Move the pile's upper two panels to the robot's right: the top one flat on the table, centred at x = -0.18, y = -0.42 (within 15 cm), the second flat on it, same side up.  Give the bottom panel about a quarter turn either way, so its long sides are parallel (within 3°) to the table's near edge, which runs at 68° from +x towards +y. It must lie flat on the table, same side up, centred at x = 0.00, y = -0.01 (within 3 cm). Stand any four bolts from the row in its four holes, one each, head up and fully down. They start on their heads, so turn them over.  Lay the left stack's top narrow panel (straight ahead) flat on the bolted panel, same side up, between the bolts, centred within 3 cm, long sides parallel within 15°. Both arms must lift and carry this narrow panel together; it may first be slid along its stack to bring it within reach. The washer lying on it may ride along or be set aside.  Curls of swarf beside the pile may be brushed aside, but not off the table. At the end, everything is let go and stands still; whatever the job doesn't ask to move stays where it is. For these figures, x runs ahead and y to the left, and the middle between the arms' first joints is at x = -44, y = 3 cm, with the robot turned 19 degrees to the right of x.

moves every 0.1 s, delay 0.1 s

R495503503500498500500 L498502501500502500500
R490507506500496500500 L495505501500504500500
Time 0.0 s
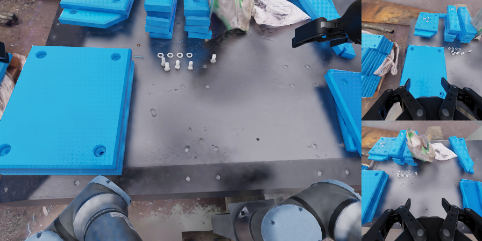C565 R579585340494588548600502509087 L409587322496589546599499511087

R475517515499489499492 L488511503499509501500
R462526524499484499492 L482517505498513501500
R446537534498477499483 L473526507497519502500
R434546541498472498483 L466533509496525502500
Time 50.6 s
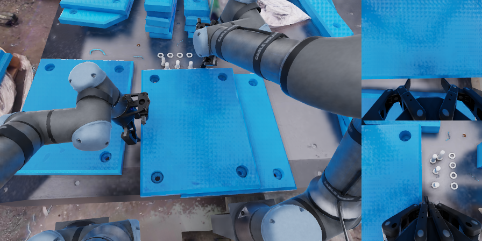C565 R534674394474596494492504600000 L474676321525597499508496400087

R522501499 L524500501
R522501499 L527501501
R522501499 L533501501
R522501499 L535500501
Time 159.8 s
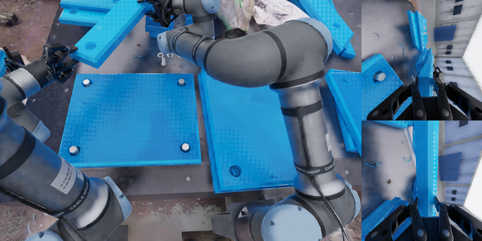C565 R468648448417541538466409523048 L420641379547528584512404525042

R507478472501506499490 L490483485500506499490
R509480462502509499490 L487489479500509499490
R510482454502510500490 L485494475500510499490
R511485450502511500490 L484497473501511499490
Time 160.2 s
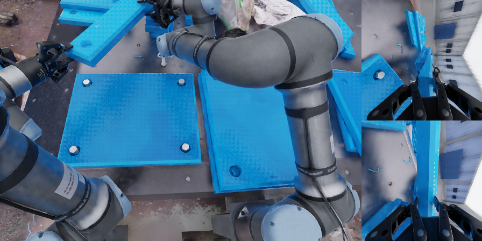C565 R469645443420542542466409525048 L418637376551528582513404525042

R512486447502511500490 L484499471501511499490
R512487445502512500490 L484500471501512499490
R512489443502512500490 L484500471501513499490
R513491438502514500490 L484500469500515499490
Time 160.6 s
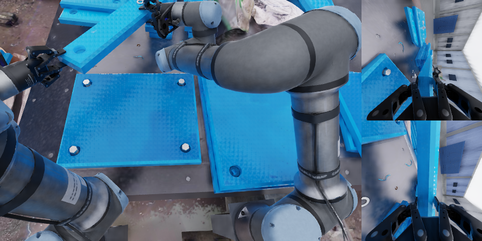C565 R472644431425543550467410528047 L414637370558527577515404523042

R514493432501515501490 L484501466500517499490
R516496426501517501490 L485501464499520500490
R518498421500518502490 L486501463499522500490
R520500418499519502490 L488501463498523500490
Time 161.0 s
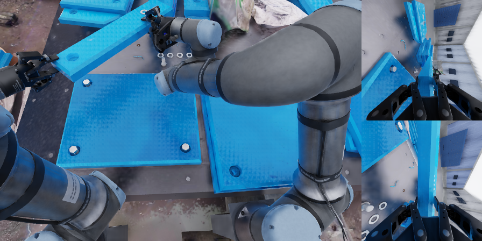C565 R475645416432543560471410532047 L409638364566528570517404522043

R521503416499520503490 L490501465498524500490
R523505415498521503490 L492502469498524501490
R523507415498521503490 L494503472497523501490
R523508414498522503490 L496505474497523501490
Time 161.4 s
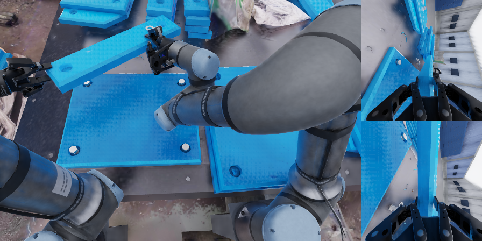C565 R479647397443543570478410538046 L407639356578529556522404520043

R522509413498522503490 L497506475496523501490
R521510413498522503490 L500506476496523502490
R520510413498522504490 L502507477496524502490
R519509413498521504490 L504507478496523502490
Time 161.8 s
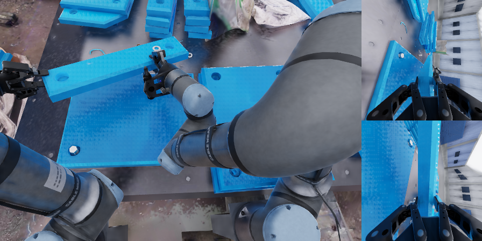C565 R484651376457545578487411544046 L405640350586532540527405518043

R518509414498521504490 L506508479496523502490
R517511416498521504490 L508511480496523501490
R516513418499520504490 L509513481496522501490
R513520430499517503490 L509521483497519501490
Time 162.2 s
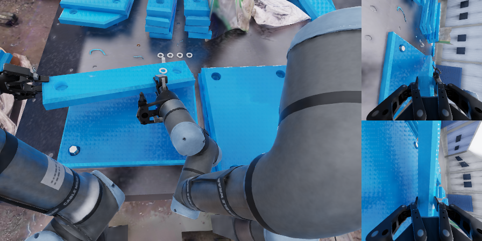C565 R488655355471547584497412548046 L406642345591535522532407515043

R511527442500514503490 L509529485497516501490
R508529460501509502490 L507532489498511500490
R506530474501506502490 L505534492499508500490
R505525486501503501490 L504529494499505500490
